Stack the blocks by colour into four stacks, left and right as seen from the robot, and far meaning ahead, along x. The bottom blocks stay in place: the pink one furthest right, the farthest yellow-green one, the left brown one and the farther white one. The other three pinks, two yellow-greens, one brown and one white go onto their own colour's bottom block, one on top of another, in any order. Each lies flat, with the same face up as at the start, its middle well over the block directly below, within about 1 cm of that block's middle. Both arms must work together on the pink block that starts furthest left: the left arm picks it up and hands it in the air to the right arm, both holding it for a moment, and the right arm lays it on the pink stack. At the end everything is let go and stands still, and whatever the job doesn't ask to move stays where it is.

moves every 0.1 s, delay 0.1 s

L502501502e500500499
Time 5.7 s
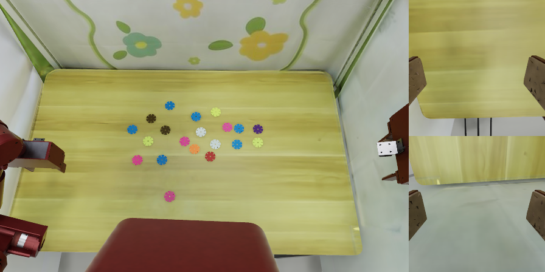C568 R600668302501600502506498600074e565546262 L396701308499600501600501496074e378684266

R499502496 L506505509503499500500e501501498
R499502496 L513511517506499500500e503503496
R499501498 L520515524509499501500e505504494
R499501498 L526518530511499501500e506505493
R499501498 L531521534513500500500e507506491
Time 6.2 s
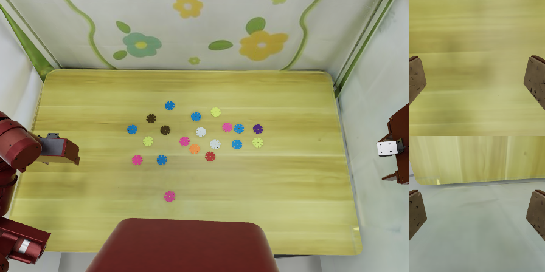C568 R600668302501600502506498600074e565546262 L404707316500599511600500496074e380685264

L535522536515502500500e508507489
L540520536517504500500e509507488
L544518534518505500500e509507488
L547515529518507499500e510507488
L549512524517509499500e509507488
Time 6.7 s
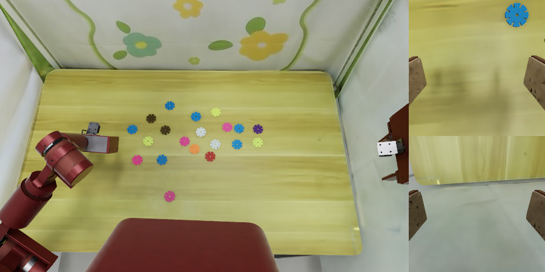C568 R600668302501600502506498600074e565546262 L427717334505592540599499489074e384689258

L549509518515510498500e509506489
L546506512514510498500e508505490
L540503506512509498500e506504491
L530502503508507499500e505503494
L517501502505504500500e503501498
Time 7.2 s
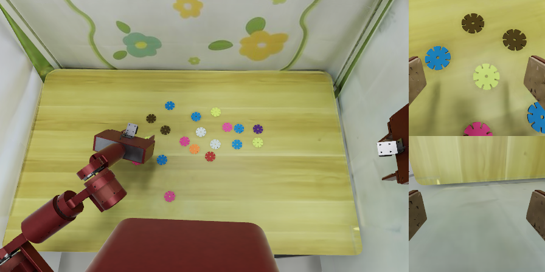C568 R600668302501600502506498600074e565546262 L452721339518579559596499472074e388691253

L505499501e501500499
hold
L498499502
L498499502
L497499501
L498500501
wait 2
L499510503e498500498
L497530507e496502494
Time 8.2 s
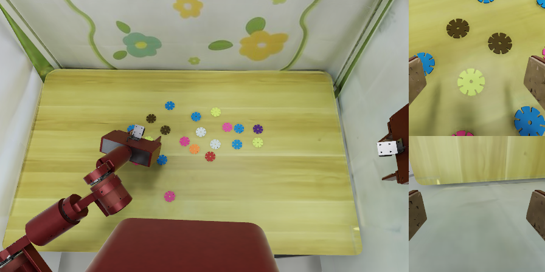C568 R600668302501600502506498600074e565546262 L455722339520577561595499470074e389692252

L495535506e495502492
L497519502e497501496
L499504500
hold
hold
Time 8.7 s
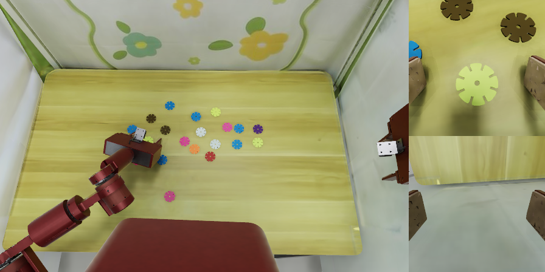C568 R600668302501600502506498600074e565546262 L454732341520577561595500470074e388692250

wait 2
L501500500500500500484
L502500499500500500484
L501500499500500500476
L501500500500500500480
L500500500500500500492
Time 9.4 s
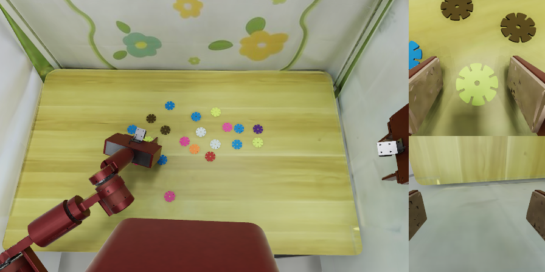C568 R600668302501600502506498600074e565546262 L454731341520577561595500470045e388692250

hold
hold
hold
hold
L500501500
L500502500
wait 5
L500501500
L500502500
hold
hold
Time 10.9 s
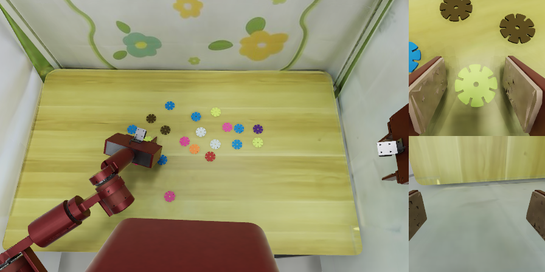C568 R600668302501600502506498600074e565546262 L454732342520576562595500470041e388692250

hold
hold
L500501500499500500485
L500500500500500500485
L501500500500500499493
L500500500500500500494
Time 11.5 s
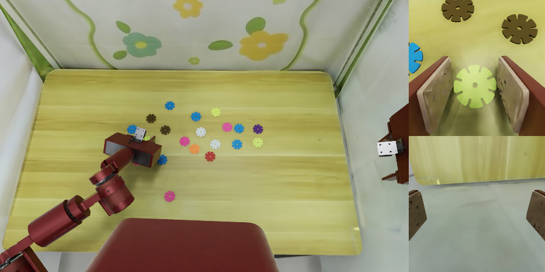C568 R600668302501600502506498600074e565546262 L454732342520576562595500470032e388692250

L500500500500500500494
L501487500500500500504
L500473500
L500481500
L500495500
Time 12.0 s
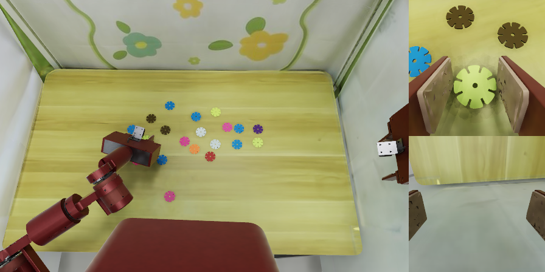C568 R600668302501600502506498600074e565546262 L454726341519577561595500470032e388692252

hold
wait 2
L508500502500502499500e502498505
L530500505500506498500e506494517
L554500509499511497500e512487532
L570499511499515497500e518480544
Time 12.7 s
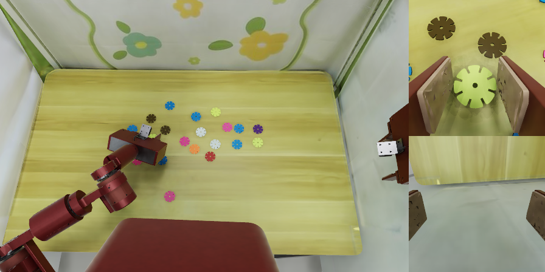C568 R600668302501600502506498600074e565546262 L463726342525577559593498464032e390689257

L575499513499516497500e521472551
L570499515499515499500e523464554
L557498520500513501500e525458552
L542495527501509502500e524455547
L527491533502505502500e523455539
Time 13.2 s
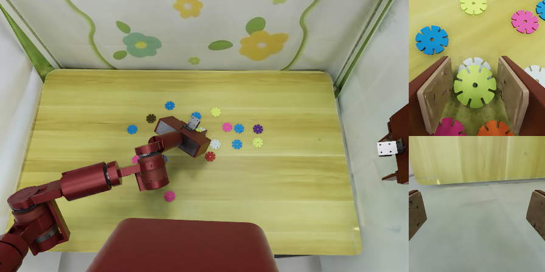C568 R600668302501600502506498600074e565546262 L497727348540578549581495441032e402673281

L516488535503502502500e520459531
L508487531503500502500e516467521
L503490521e510480512
L501495508e504492504
L501499502
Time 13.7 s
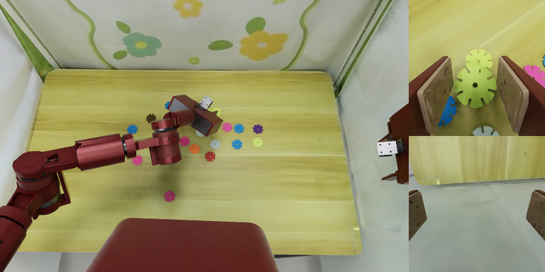C568 R600668302501600502506498600074e565546262 L504723362539577550580499439032e411657294

L501500500
hold
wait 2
L503504503
L505507505
L507508506
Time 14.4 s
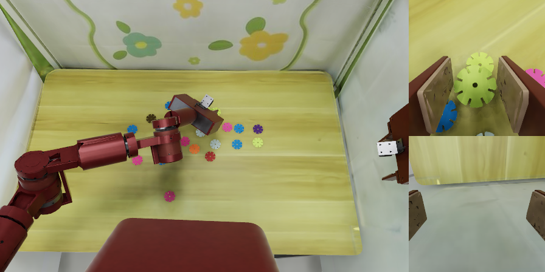C568 R600668302501600502506498600074e565546262 L505723363539577551580499439032e413656294

L507508506
L508508506
L508508506
L508508505
L507507505
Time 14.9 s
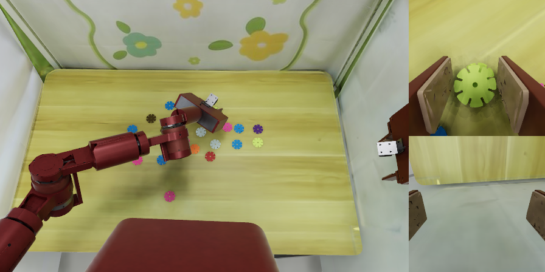C568 R600668302501600502506498600074e565546262 L508728366539577551580499439032e420656292

L505504503
L502504501
L500505500
L500503499500500500514e500496502
L501501499500500500508e499495503
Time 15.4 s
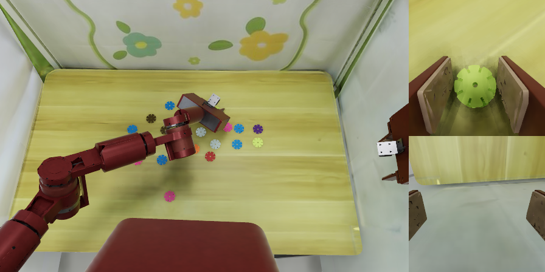C568 R600668302501600502506498600074e565546262 L510731367539577550580499439036e424656291

hold
hold
hold
hold
hold
L500482501500500500508
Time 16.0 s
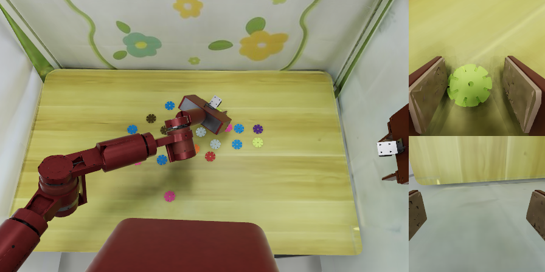C568 R600668302501600502506498600074e565546262 L511731366540577550579499439040e424655291

L500465500500500500508
L499475502
L499493502
hold
hold
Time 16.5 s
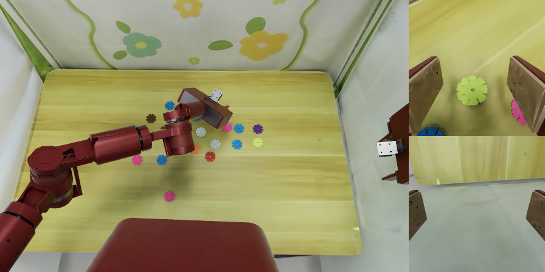C568 R600668302501600502506498600074e565546262 L511721367540577550579499439048e420652294

hold
L501505489499501501500e497506498
L503514464497504503500e491518492
L504517441495506504500e484530485
L501511435495506503500e482535480
L496502447497504502500e483532480
L494498468e489522485
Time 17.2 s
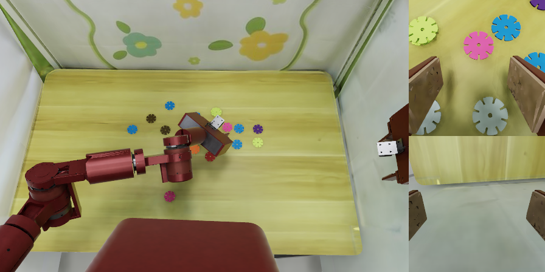C568 R600668302501600502506498600074e565546262 L511726343539582543574500433048e415662289

L497499488e495509493
L499500498
hold
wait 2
L499506501e499502498
L497517501e499505495
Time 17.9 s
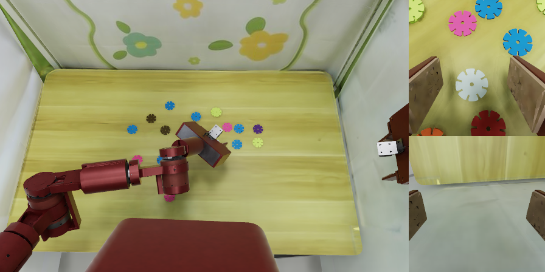C568 R600668302501600502506498600074e565546262 L510726338539582542574499432048e412667286

L497519501e499506495
L498510500e499503497
L499502500
hold
hold
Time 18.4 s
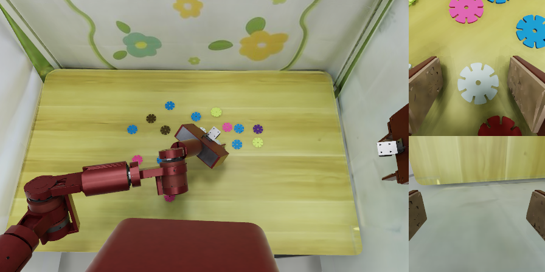C568 R600668302501600502506498600074e565546262 L508731339539582542574499433048e412669284

hold
L501501499500500500494
L502501498500500500494
L502502498
L500504499
L500502500500500500482
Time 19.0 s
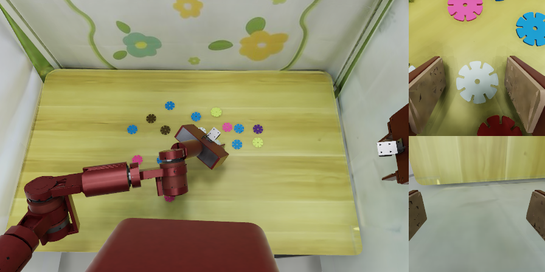C568 R600668302501600502506498600074e565546262 L508732338539582542574500432043e412669284

L500501500500500500482
L500500500500500500493
L500500500500500500493
L500499499500500500493
L499486499499500500504
L500473500
L500481501500500500490
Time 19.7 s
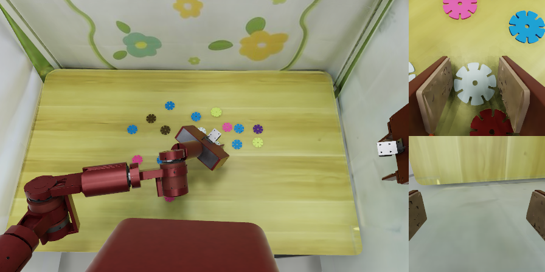C568 R600668302501600502506498600074e565546262 L509729337539582541574499432032e412669284

L500495501
L500500500500500500504
hold
hold
hold
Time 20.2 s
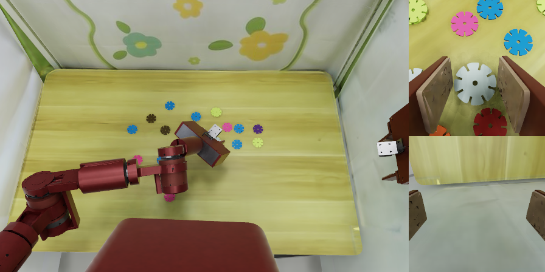C568 R600668302501600502506498600074e565546262 L509725338539582542573499432032e411667286

L484501506500497500500e488504498
L454502515500492500500e467508496
L447503517500492500500e462508495
L471502509500496500500e480504497
L493501502
hold
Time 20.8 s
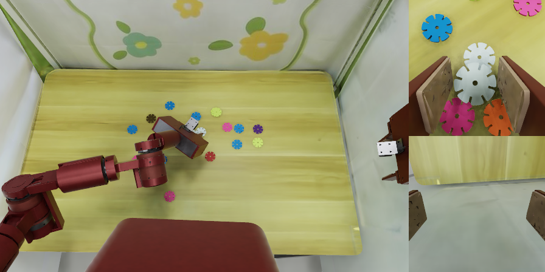C568 R600668302501600502506498600074e565546262 L492727344535582545579499439032e400670285

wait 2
L503502503
L506504507
L507505508
L508504507
L505502504
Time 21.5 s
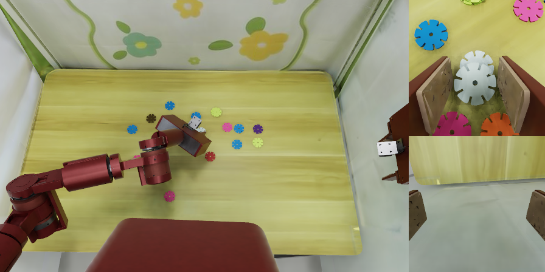C568 R600668302501600502506498600074e565546262 L495728346535582545579499439032e403669285

L504502504
L505504506
L505503505
L503503502
L501504501
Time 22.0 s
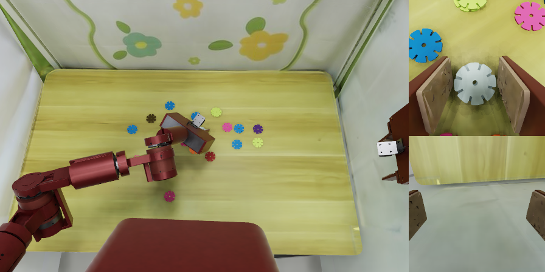C568 R600668302501600502506498600074e565546262 L497730348535582545579499439032e406668286

L500503500500500500514
L500501500500500500507
hold
hold
hold
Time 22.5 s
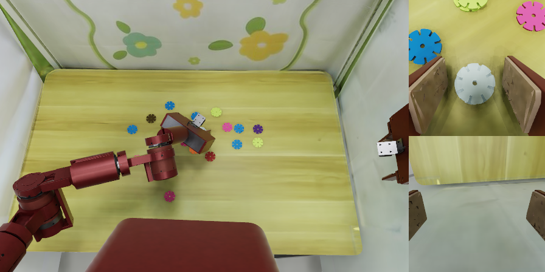C568 R600668302501600502506498600074e565546262 L497730349535582545579499439040e407668286

hold
hold
L500487500500500500508
L500475500500500500508
L500482501
L500495501
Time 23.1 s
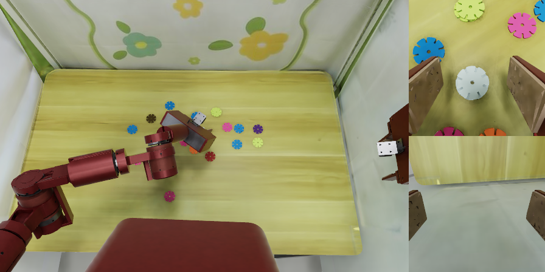C568 R600668302501600502506498600074e565546262 L498725348535582545579499439048e406667287

hold
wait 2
L481502502498496502500e491501499
L439506505492489505500e473503498
L410507504487485507500e459503497
L425504501489488506500e466501497
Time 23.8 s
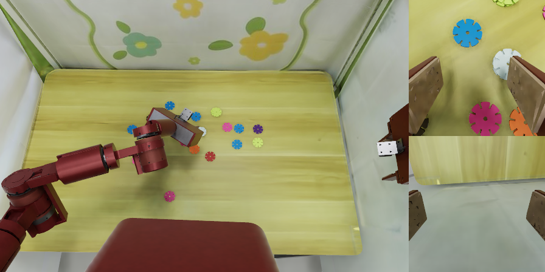C568 R600668302501600502506498600074e565546262 L482725350527587542585499447048e400667287

L467501499495495503500e485500498
L493500499
hold
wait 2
L501506499e501502498
L503517498e503506495
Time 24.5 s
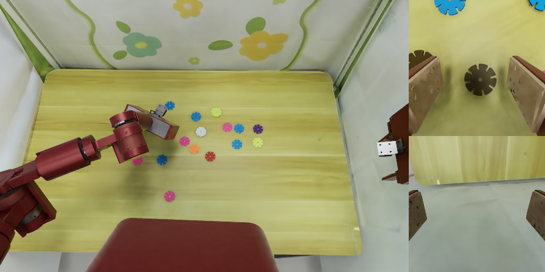C568 R600668302501600502506498600074e565546262 L467727351519591537589500454048e392667287

L504519497e504507494
L502510498e502504497
L501502499
hold
hold
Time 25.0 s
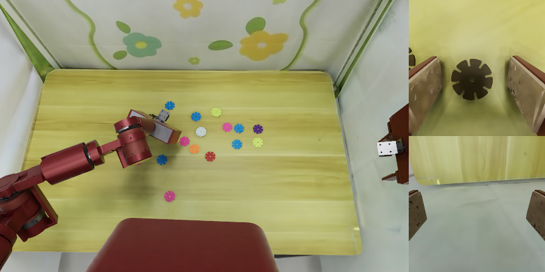C568 R600668302501600502506498600074e565546262 L469732350520591537589499454048e393669285

hold
L499500502500500500493
L498501502500500500493
L499502501
L500503501
L500502500500500500483
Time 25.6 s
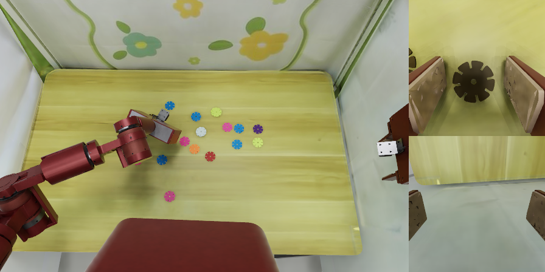C568 R600668302501600502506498600074e565546262 L468732351520591537589499454042e393669285

L500501500500500500484
L500500500500500500493
L500500500500500500494
L500500500500500500494
L500487500500500500504
L500474499
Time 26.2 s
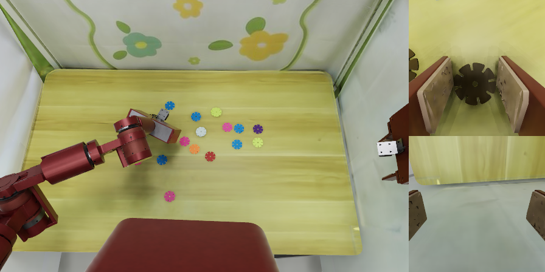C568 R600668302501600502506498600074e565546262 L468732351519591537589500454032e393669285

L500482500
L500494501
hold
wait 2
L485501506500497499500e493505495
L456501516500493499500e483512487
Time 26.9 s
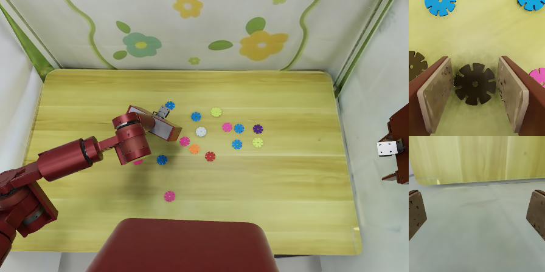C568 R600668302501600502506498600074e565546262 L468726351520591537589499454032e393668287

L447503516500492500500e481513485
L471503507500495501500e490506492
L494501501
hold
hold
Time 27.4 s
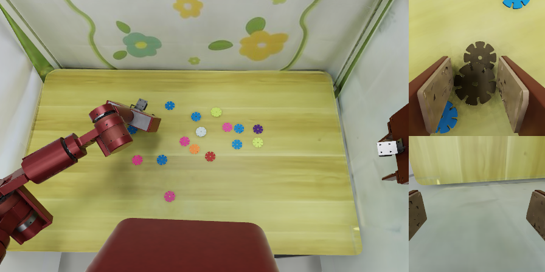C568 R600668302501600502506498600074e565546262 L453727357516591539593500462032e387671283

hold
L502502503
L504504507
L505505508
L505505508
L503503504
